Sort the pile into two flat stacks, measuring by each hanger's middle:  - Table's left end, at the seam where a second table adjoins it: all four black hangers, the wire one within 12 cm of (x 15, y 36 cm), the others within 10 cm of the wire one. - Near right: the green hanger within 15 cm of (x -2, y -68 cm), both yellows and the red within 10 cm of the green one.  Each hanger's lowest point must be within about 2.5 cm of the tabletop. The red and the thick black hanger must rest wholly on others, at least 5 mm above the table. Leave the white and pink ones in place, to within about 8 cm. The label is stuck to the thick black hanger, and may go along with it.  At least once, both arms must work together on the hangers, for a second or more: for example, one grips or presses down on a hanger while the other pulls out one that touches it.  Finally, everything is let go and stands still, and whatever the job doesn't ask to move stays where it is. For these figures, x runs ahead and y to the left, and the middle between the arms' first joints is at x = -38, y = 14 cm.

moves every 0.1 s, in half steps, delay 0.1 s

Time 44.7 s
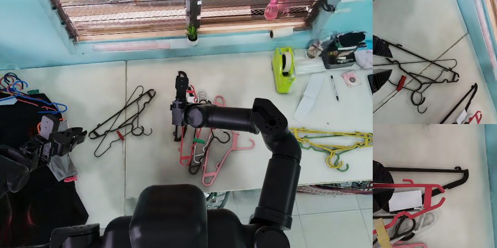C567 R496772388503584554600500493007e567688319 L396751347535572560586500449017e361665238

R584500494500516502495 L582518480488500501500
R609502489500522502495 L605528471482498502500
R631504486502526502495 L631530466482502502500
R635504482502526502495 L609524471484500502500
R581504486498516502495 L584514480490502499500e511478557
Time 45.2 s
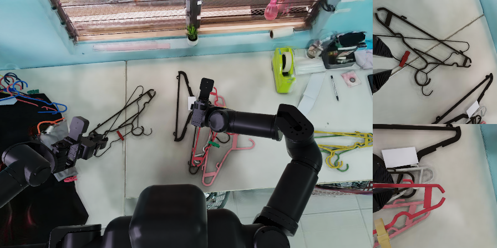C567 R525772386512584553596503473007e583688312 L420756341532580551587496452017e361671248

R579504488498516502495 L596524476486502502500e534416595
R609502487500522502495 L618540461479500507500
R643502487502528502495 L635544453482502504500
R637502483502526502495 L634542455490502501500
R637502483500528504495 L634542455500502500500
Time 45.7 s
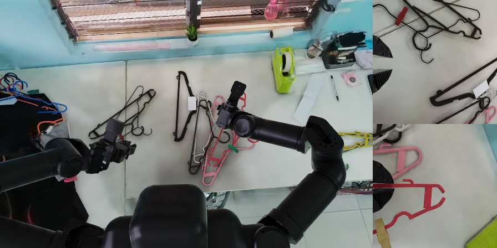C567 R553773382521584550589505455007e599688301 L449763334529586543588494454017e372662273

R637502485500528504495 L634540455508502499500
R639502485502528502495 L635540449508502497500
R639502485500528502495 L635540451507500495500
R639502485500528502495 L637540453509500495500e607596602
R641500487502528502495 L635540453510502497500
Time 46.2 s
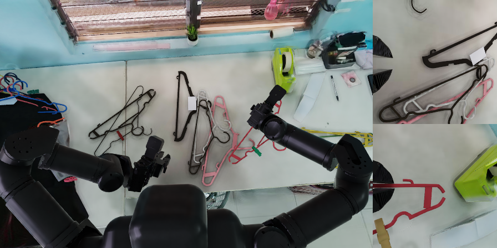C567 R589773378530584544575507434007e612688286 L482771326528580553589498455017e394674300

R641504485500528502495 L628538456508502497500
R641504485500528502495 L622534461508500497500
R641500485502528502495 L591526471506500497500e581586518
R643502483502528504495 L564518478504500498500e547570504
R643502485500528504495 L527510493
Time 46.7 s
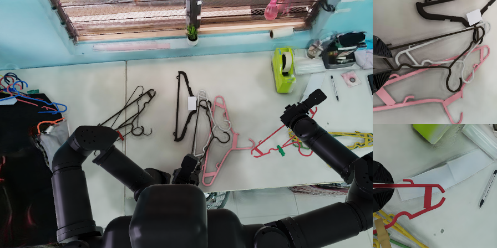C567 R624774374537585537556510418007e617687277 L507778319529575559589501455017e418693312

R643500485500528502495 L511502495
R643498485502528500495
R645502482500530500495 Le487520494
R641508483500530502495 Le485522494
R635510484500528502495
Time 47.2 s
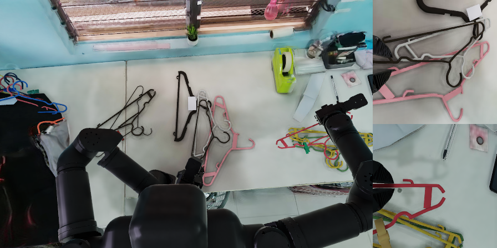C567 R659775371543586527534513407007e616689278 L509779318530575559589500454017e419698312

R589536485500518498495
R543558491500506496495
R509560493
R505540493 Le487520494
R503518496498500500514 Le487520494
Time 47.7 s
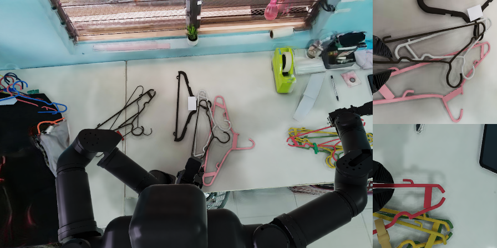C567 R671785369545586524527513405007e611693286 L509778318530575559589501454017e418699311

R502506496498500500513
R502500498500502500510
hold
hold
hold
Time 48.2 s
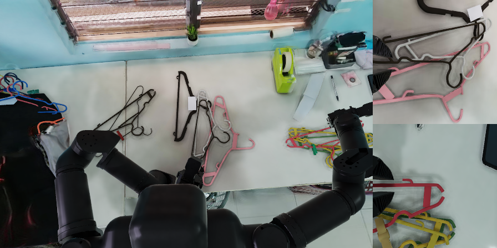C567 R671786369545586524526513404017e611694286 L509779318530575559589500454017e417701311

hold
hold
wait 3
R493480495 L498518498
R487458492 L498536496
R468426482 L497546494
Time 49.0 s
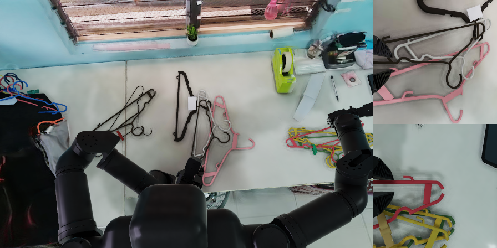C567 R671782367545586522526511404017e613692281 L508782318530575559589500455017e417703310

R452406470 L502544498498502500500
R455420475 L504530503e493528491
R462440486 L505518505e491524491
R479468494 L505510505
R492488503 L505508505
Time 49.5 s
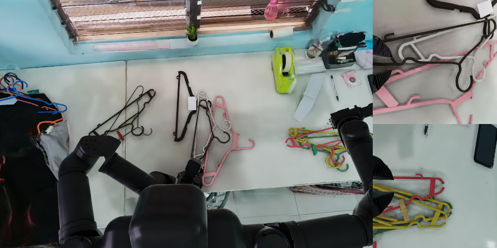C567 R662767360545586523526512404017e620687267 L509788319530575559589500454017e416709308

R497496504 L504506502498500500483
R498496504 L502502500498500500483
R500496504 L504500498500502500489e491514493
R500496504 L504500498500502500495e489516491
L500488498500500498495
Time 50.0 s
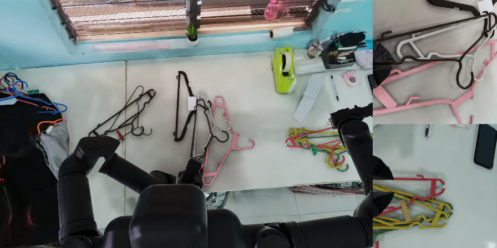C567 R662766360545586523526512404017e620687266 L509789319530576558589500454006e416709308

L500472500500500500495
L500450500
L502430502
L502436504
L502446504
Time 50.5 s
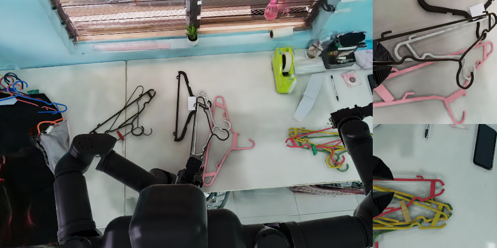C567 R662766360545586523526512404017e620687266 L509778319530576558589500454006e414705309

L502470502
L502488502
hold
hold
R480502502498492502500 L478498505
R458504505498484502500 L459498509
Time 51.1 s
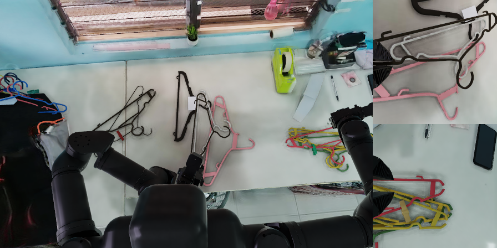C567 R661766360544587524528512405017e620687265 L508774320530576558589500454006e409700308

R420508508499472506500 L422498520498504500495
R390512509495462513500 L396498525498506500495
R373512514496454515500 L373496534500504502495
R369510516495452513500 L369498530498506504495
R367512512495452513500 L363496533500504504495
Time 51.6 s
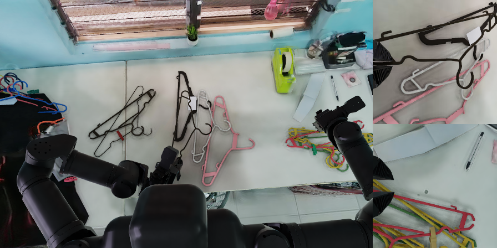C567 R634769363525591533558513420017e621686264 L482775325532578554586500450006e386691295

R365512515495452513500 L363494535500504502495
R365512515495452513500 L363498533498504502495
R365512515495452513500 L363496537500504504495
R367514512494452513500 L361496537500504504495
R366516510494452513500 L361496537500504504495
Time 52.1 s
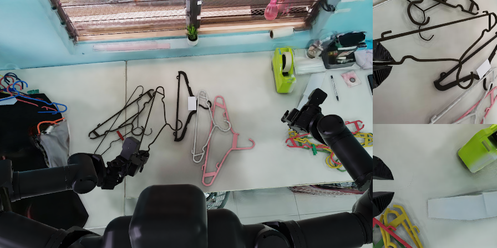C567 R598772368498594535585520452017e618685272 L448774333535579551583500444006e364684267

R370516510495452513500 L365500537500502504495
R372520508493454511500 L371506536500502504495
R372520508493454511500 L418532522
R370518510494452513500 L463558511
R372518510493452511500e436486586 L493560493
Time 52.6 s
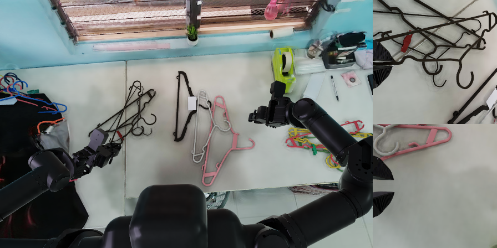C567 R562775371472593524595530492017e608683290 L424779340534578552582502442006e359687250

R372516512495454511500e424488588 L495546491
R380516511495456511500 L498522496498500500514
R390516509495458509500 L496510497498500500513
R418514506495470507500 L498504498498500500510
R442510507497480504500 L498502498
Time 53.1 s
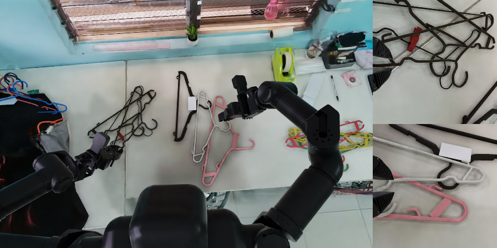C567 R531777374457590507588540527017e591682308 L424784339535579550582501442016e359687253

R478508505498492502500 L498502498
R494504501 L500502498
R504504498
R502504496
R502504498
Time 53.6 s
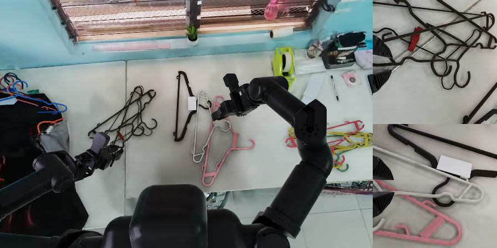C567 R529778374456590505586541530017e585683312 L424785339534579550582501442017e359687253

hold
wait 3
L495484495
L493466489
L522452513498492500500
L551450536496486502500
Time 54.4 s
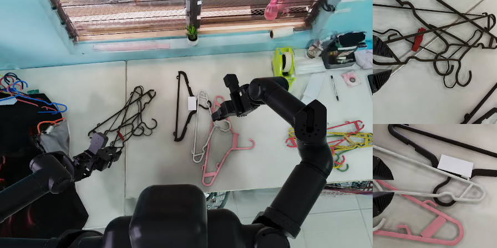C567 R529779374456590505586541530017e585683312 L424781338532581549584499446017e361686256

L584460558493484505500
L597472571490478503500
L606490576489476505500
L604504576487476506500
L606508578488476503500
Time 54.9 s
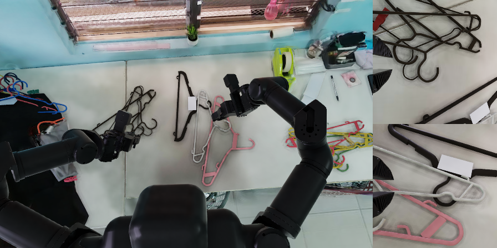C567 R529779374456590505586541530017e585683312 L448775355519587545593498464017e377677286

L604510580488474503500
L606512578488474503505
L604510580489474505505
L598510577488476503500
L592508573490476503500
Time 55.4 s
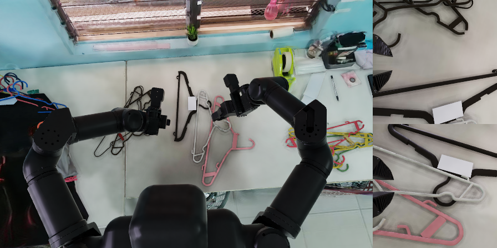C567 R529779374456590505586541530017e585683312 L475778374506593537599499487021e407680308

L563506557494482503500
L545504539496488502500
L515504520498492502500
L505500507e506516501
L496500502e494512499
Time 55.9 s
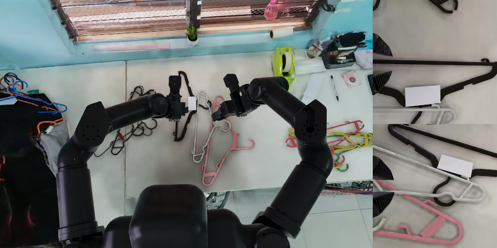C567 R529779374456590505586541530017e585683312 L486779382501594534600500497021e426684314

hold
L496500502
L495500505
L497500504
L498500502
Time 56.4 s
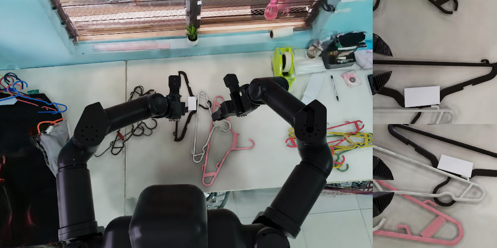C567 R529779374456590505586541530017e585683312 L486779382501594534600500497021e425686314

hold
hold
R500518500 L498518502
R500536500502500500500 L499536506
R498544498 L501544506
R494540497 L503542508
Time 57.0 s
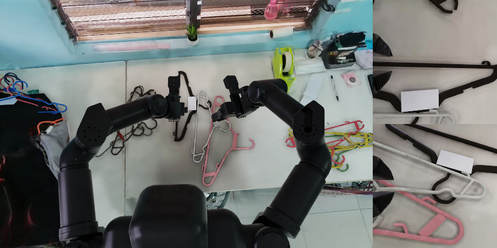C567 R529784375456590506586541530017e585685312 L485784383501594534600500497021e426689314

R492528499 L501532508e508538497
R494520499 L500522504e502536498
R494512501 L504514502
R494510501 L502510504
R496506500500500500483 L504506503500500498478
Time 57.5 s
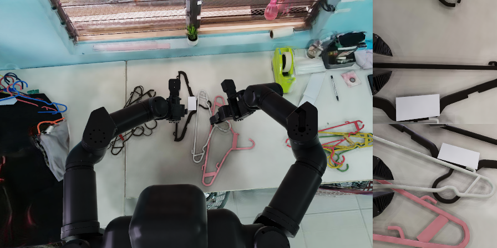C567 R527789375456590505586541530017e583688313 L485790385500594534600500498021e428695313

R500504500500500500483 L506504499500502498478
R500500500500500500489 L502500500500502500486
R502500500500500498494 L502498498500500500492e494516497
R502502500500500498494 L502498498500500500492e494516497
R502502500500500500494 L504500498500500498492
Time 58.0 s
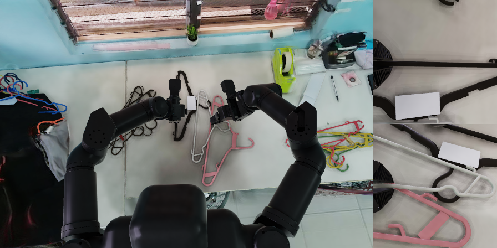C567 R527789375456590506586541530008e583688313 L485790385501594534600500497009e428696313

hold
hold
hold
hold
hold
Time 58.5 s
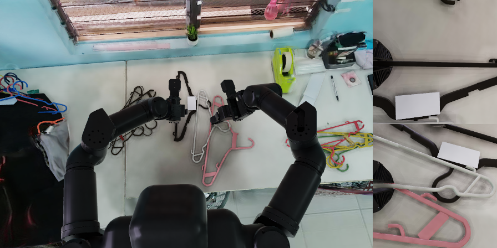C567 R527789375456589506586541530008e583688313 L485790385501594534600500497009e428697313

hold
hold
L498490500499500506492
L496478500499500512492
L492470501502500518492
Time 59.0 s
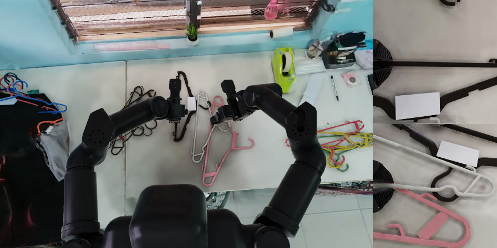C567 R527789375455589506586541530008e583688313 L485788384497594533600504496009e429696313

L490466501503500522492
L486472500502500518492
R502502498 L480482500501500510492e494504499
R503504496 L476484501501498510492e488508499
R503504496 L478486499501498510492
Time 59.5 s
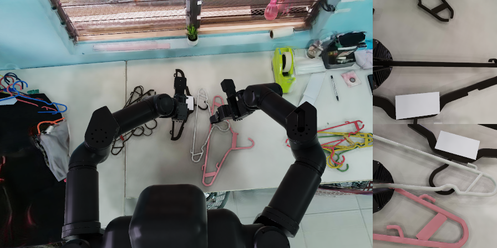C567 R526789375455589506586541530008e583688313 L481782384484593534598518497009e432694314

R503504496 L484480498502500514492
R504504498 L480474498500500518492
R504504498 L484464500501500524492
R503504496 L486458500502500530492
R503504496 L484468500502500518492
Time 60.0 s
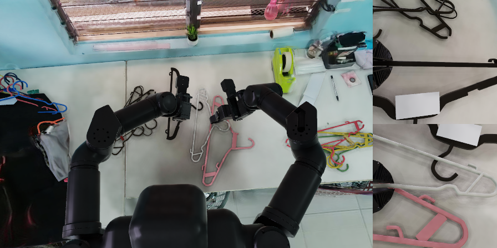C567 R526789375455589506586541530008e583688313 L477775382467588535593536496009e433692314

R503504496 L480484498
R503504496 L472490499
R502504496 L472488499
R502502496 L469492498e472478499
R502502498 L466494498e472476499
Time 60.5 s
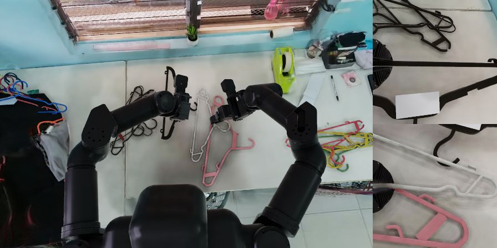C567 R527789375455589506586541530008e583688313 L471773381467588535593537496009e429691314

L460496499
L455498497
L466498498
L474498499
L486498500
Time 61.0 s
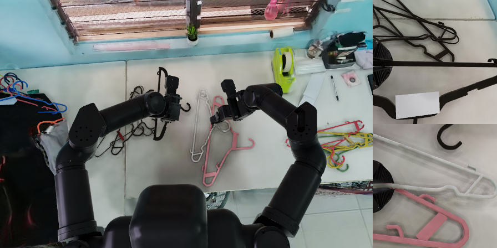C567 R527789375455589506586541530008e583688313 L463773380466588535593537496009e423688313

L492498503
L497498504
L497498504
L497498504
L497498504
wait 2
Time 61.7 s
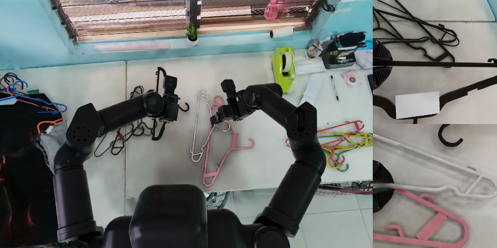C567 R527789375455589506586541530008e583688313 L462773380466587535593537497009e420687313

hold
hold
R500500498500498498514 L479500494500506496492
R500500498500498498514 L456500489499510490492
R506478497500500500511 L411502481496518484492
R510452497500500502505 L386502472495528478492
